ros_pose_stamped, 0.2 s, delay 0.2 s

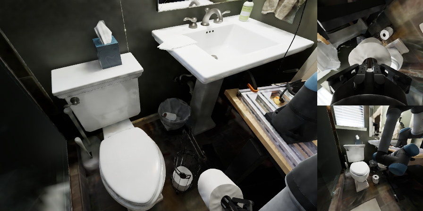R 313 179 651, 12 -81 -58, 50 55 -67, 12. Camera 565 273 1275, -11 -68 -72, -99 16 0
pose: {position: {x: 0.3129, y: 0.1793, z: 0.6515}, orientation: {x: 0.204, y: 0.865, z: -0.426, w: 0.171}}
gripper: {position: 0.0121}

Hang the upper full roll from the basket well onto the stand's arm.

pose: {position: {x: 0.3093, y: 0.1727, z: 0.6546}, orientation: {x: 0.136, y: 0.865, z: -0.454, w: 0.167}}
gripper: {position: 0.0401}
